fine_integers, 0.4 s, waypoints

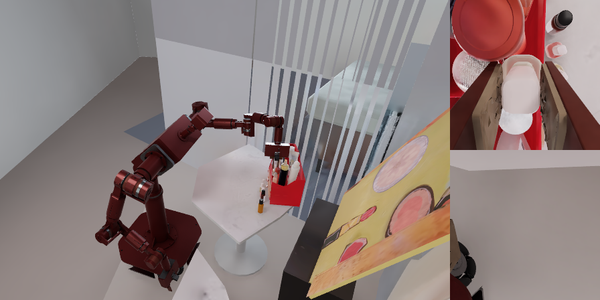R 346 -403 -326, 15 2 -99, 1 -100 -1, 74. L 781 195 236, 6 -25 -97, -97 -24 0, 18. Base. Camera 980 -1237 1321, -28 78 -56, 94 34 0
34638,-40293,-32605,-31184,-198,-2360,7400,78084,19457,23577,23339,-18287,2992,1782,0,0,0

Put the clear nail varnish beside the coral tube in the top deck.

34620,-40321,-32605,-31184,-190,-2363,7400,78084,19474,23048,23337,-18282,2978,0,0,0,0
